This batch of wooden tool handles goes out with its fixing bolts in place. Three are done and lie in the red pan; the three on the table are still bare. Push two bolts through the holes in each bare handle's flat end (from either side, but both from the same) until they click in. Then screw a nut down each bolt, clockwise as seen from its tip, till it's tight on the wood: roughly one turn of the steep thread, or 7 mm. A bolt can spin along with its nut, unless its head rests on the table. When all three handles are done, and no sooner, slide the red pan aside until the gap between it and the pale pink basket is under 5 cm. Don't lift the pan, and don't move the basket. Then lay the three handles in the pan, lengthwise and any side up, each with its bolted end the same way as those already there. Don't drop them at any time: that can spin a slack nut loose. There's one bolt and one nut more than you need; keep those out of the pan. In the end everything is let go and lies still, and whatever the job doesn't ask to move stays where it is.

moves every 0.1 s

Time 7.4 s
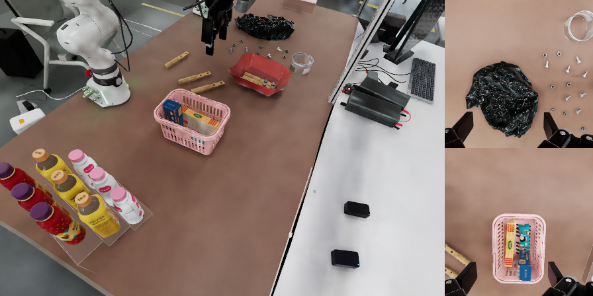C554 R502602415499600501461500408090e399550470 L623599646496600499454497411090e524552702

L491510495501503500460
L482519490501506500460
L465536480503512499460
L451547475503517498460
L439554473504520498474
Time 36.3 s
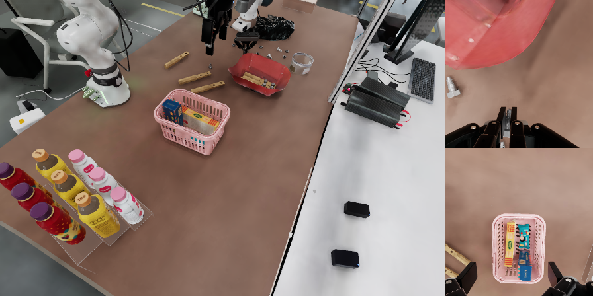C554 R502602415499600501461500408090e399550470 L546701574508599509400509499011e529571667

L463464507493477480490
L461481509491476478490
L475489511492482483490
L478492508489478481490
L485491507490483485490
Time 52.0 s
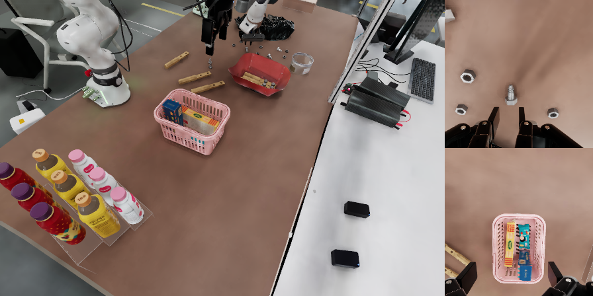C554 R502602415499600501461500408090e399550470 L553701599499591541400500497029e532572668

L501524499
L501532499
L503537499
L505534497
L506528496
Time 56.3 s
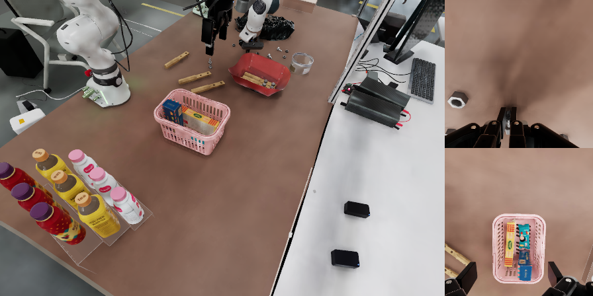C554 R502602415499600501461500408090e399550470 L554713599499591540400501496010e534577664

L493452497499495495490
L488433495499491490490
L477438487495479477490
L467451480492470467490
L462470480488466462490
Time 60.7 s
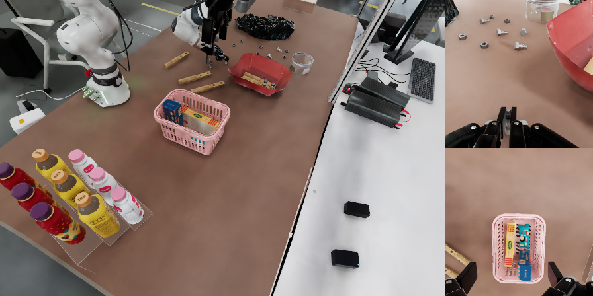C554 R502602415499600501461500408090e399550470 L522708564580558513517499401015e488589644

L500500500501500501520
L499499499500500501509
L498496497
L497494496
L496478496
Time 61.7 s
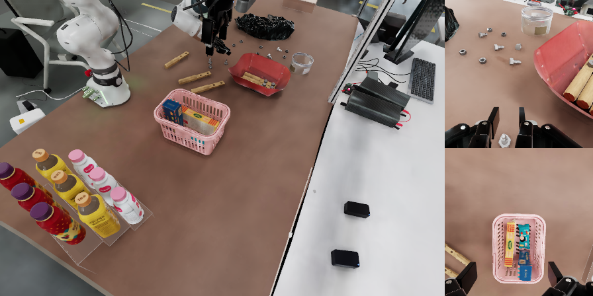C554 R502602415499600501461500408090e399550470 L524691560579560513516501401029e491582649

L547428529520513528500
L564450537524518535500
L572475540524523541500
L571490540523525542500
L545497531515520531500
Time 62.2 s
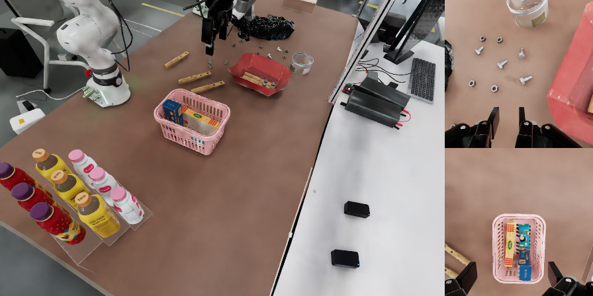C554 R502602415499600501461500408090e399550470 L551676569549584521488530406029e508567663

L539506527513522531500
L534513523512525533500
L521511518509521527500
L536519516507522530500
L545527513507525535500
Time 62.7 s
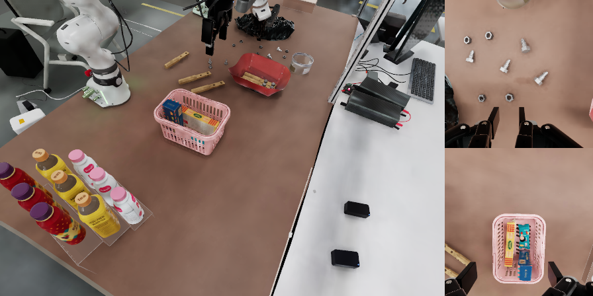C554 R502602415499600501461500408090e399550470 L568681579521595524453532418029e522568667

L551534511505528539500
L556538511504527539500
L547538506502523535500
L535535501500520531500
L517529494499515522500
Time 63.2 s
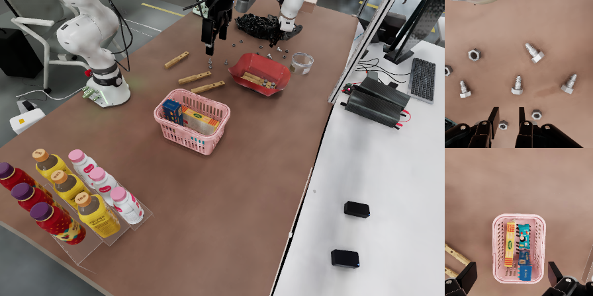C554 R502602415499600501461500408090e399550470 L590696587488595528423509437029e542584664

L504524489499510515500
L494513488499507509500
L490504489500505506500
L489495491500504504500
L491490494500504503500
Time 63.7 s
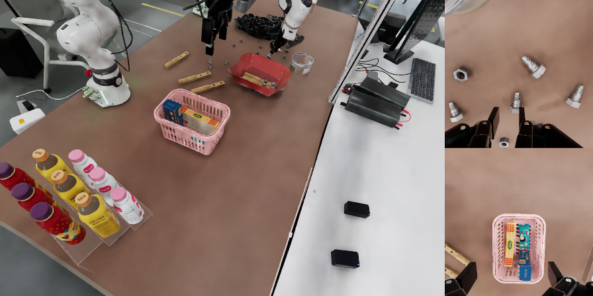C554 R502602415499600501461500408090e399550470 L592704585482594528420502440029e547594661

L492489495500504503500
L492490496500504503500
L491491497500503503500
L491491497500503503500
L491492497500503503500
L491492497500503503500
L491492497500503503500
L491492497500503503500
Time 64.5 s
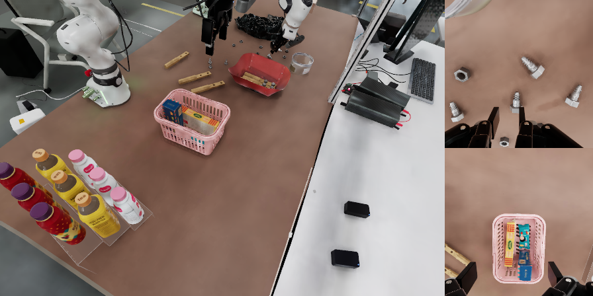C554 R502602415499600501461500408090e399550470 L592704585482594528420502440029e547594661

L491492497500503503500
L492492497500503502500
L495494498
L497496499
L498497501
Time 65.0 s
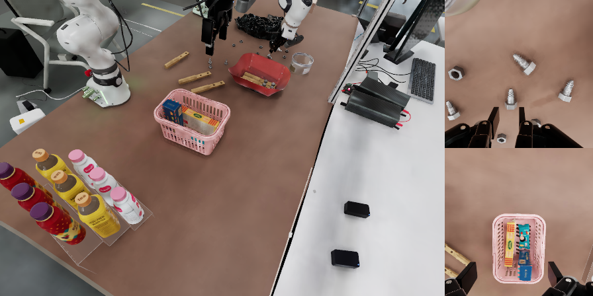C554 R502602415499600501461500408090e399550470 L590702584480594528418500442029e546594660

L499497502
L499497502
L499498502
L499498502
L500498502
L500498502
L499498502
L500498502
L500498502
L500508502
L500519503
L500528503
L501534502
L503530501
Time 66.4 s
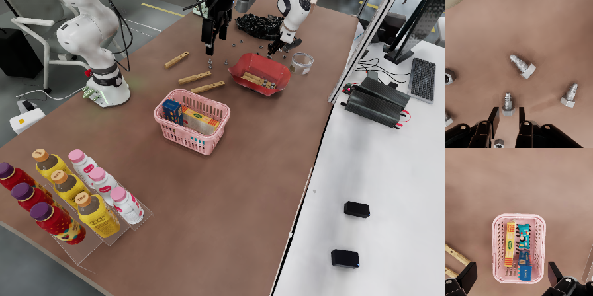C554 R502602415499600501461500408090e399550470 L589708585479593529418499443029e547597659

L505522500
L506514500
L507508499499499497500
L508506499499499497500
L507506499499499497500
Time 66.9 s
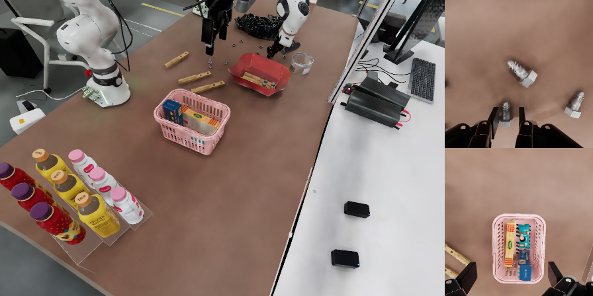C554 R502602415499600501461500408090e399550470 L588712585478593529418499442029e548599659

L507507499
L506508499
L506507499
L506507499
L506506499
L506505499
L506505499
L506505499
L506505499
L506505499
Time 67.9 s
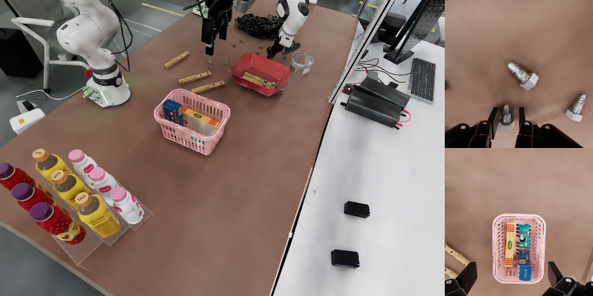C554 R502602415499600501461500408090e399550470 L589713585479594528418499442029e548599659

L505505500
L503503500
L501502501
hold
hold
L500500501501500499470
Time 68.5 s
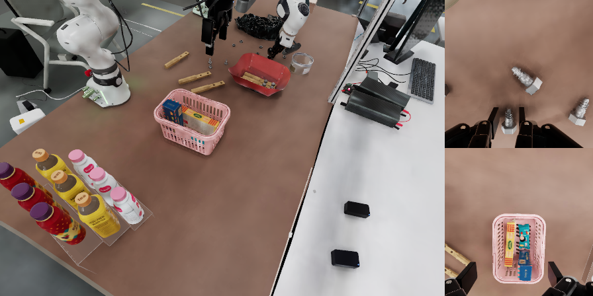C554 R502602415499600501461500408090e399550470 L590714584479594527419499442029e548599659

L500500501501500499470
L500500501501500499471
L499500500500500499488
L499487500500500499490
L498473500500500499490
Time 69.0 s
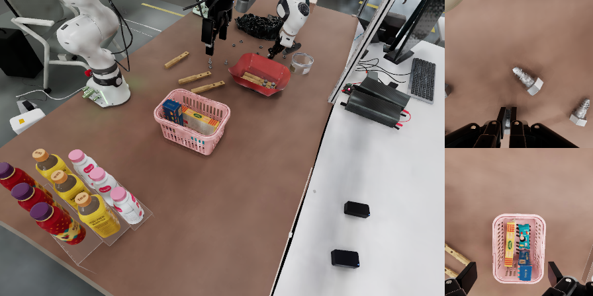C554 R502602415499600501461500408090e399550470 L590713584480594527419500442010e547598659

L489452499500497494490
L479433499499494488490
L458429500498488478490
L440433503496484469490
L427450509495481462490
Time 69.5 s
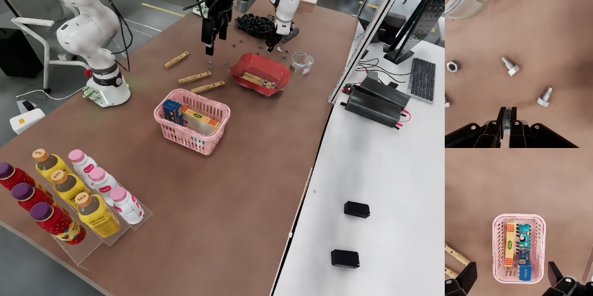C554 R502602415499600501461500408090e399550470 L582695576498598521429513431010e537583662

L421465516493480460490
L423478519490479460490
L429484519487480462490
L453488518489486473490
L457490513487486474490
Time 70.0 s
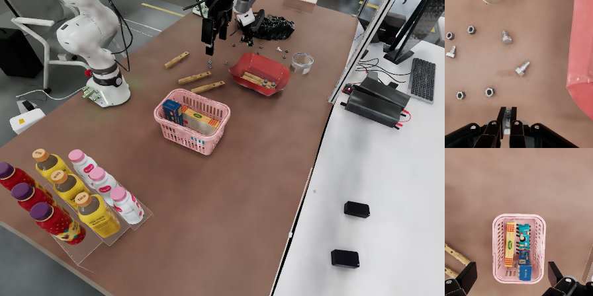C554 R502602415499600501461500408090e399550470 L553689576539591513458530414010e513565667

L477491511490490482490
L470491506486488477490
L460497504483487474490
L466497504486490478490
L456501504485489475490
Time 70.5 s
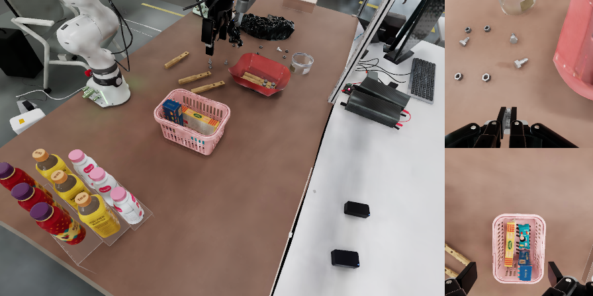C554 R502602415499600501461500408090e399550470 L538690576561579505479522405010e503564666

L458505501483489473490
L457511498480488471490
L460520497482490474490
L467524494484492477490
L485524491489495484490
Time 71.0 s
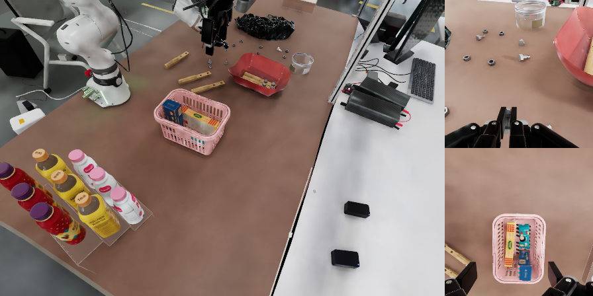C554 R502602415499600501461500408090e399550470 L520697577581558499495504400010e490570659

L499523490493497490490
L509515491497498495490
L512506492498498497490
L510498493498499497490
L506495494
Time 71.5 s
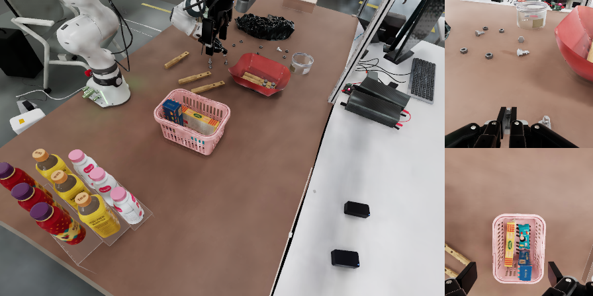C554 R502602415499600501461500408090e399550470 L520703576584554499498501400010e487576653

L504495495
L504495497
L504495497
L504495497
L504495497
L504495497
L504496498
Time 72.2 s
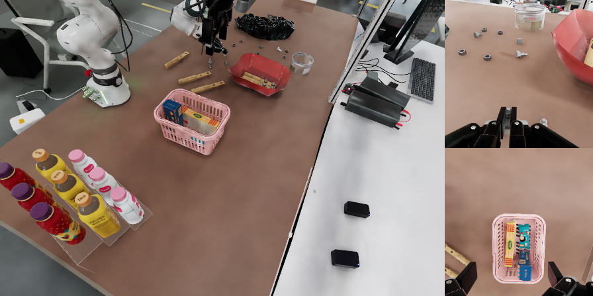C554 R502602415499600501461500408090e399550470 L520703575585553498497500400010e487576653

L503498499
hold
hold
hold
hold
hold
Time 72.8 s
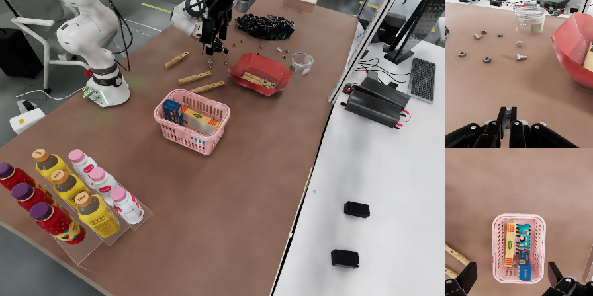C554 R502602415499600501461500408090e399550470 L521702575585552498498500400010e487577653

hold
hold
hold
L500505500
L499510500
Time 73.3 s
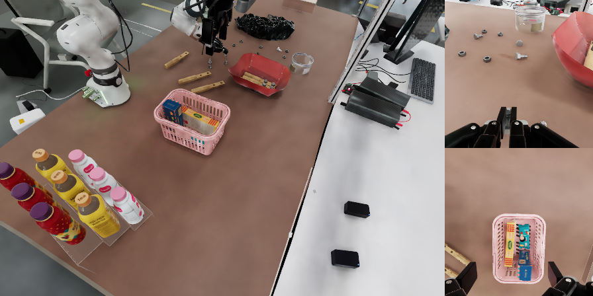C554 R502602415499600501461500408090e399550470 L521703575585552498498500400010e487577652

L499513500
L499514500
L499513499
L499511499
L499509498
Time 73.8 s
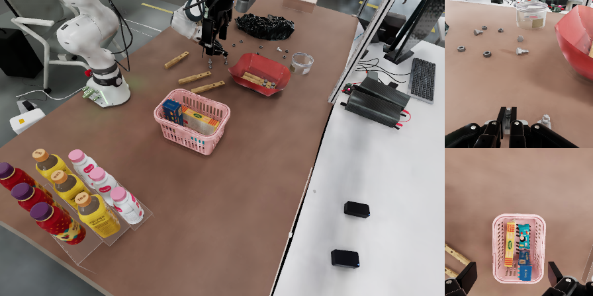C554 R502602415499600501461500408090e399550470 L521707575585552498498500400010e487580650

L499508498
L499505498
L499503498
L499502499
hold
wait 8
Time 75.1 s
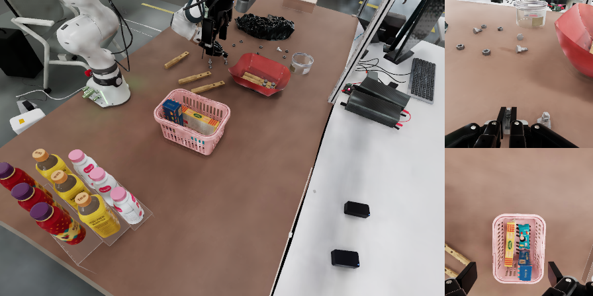C554 R502602415499600501461500408090e399550470 L521708575585552498498500400010e487581650

L499501500500500501519
L500500500500500501519
L500500500500500501519
L502498502500499500509
L503497503
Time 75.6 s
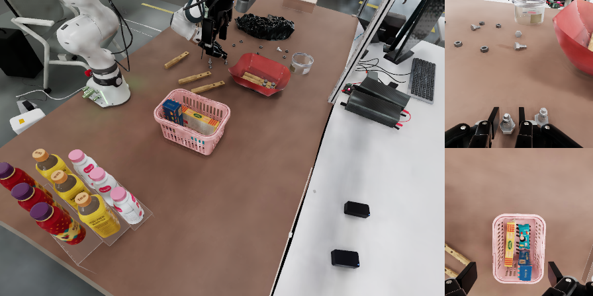C554 R502602415499600501461500408090e399550470 L520709574585553497497499400029e487580650

L504497503
L504482503
L504468503
L515446502501499506500
L527426503502499511500
L544417507504500521500
L556415511505500528500
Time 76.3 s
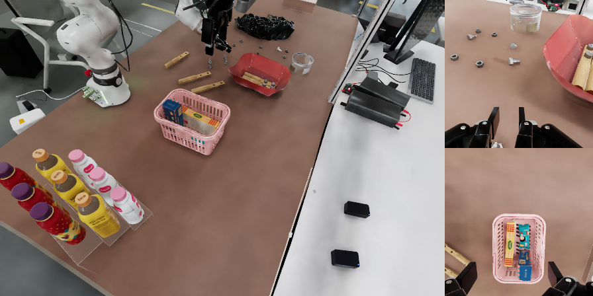C554 R502602415499600501461500408090e399550470 L527693569578562497498498400029e493571658

L567429515505501534500
L572445516504502537500
L573469515503502539500
L571488511503503540500
L569504506503503540500
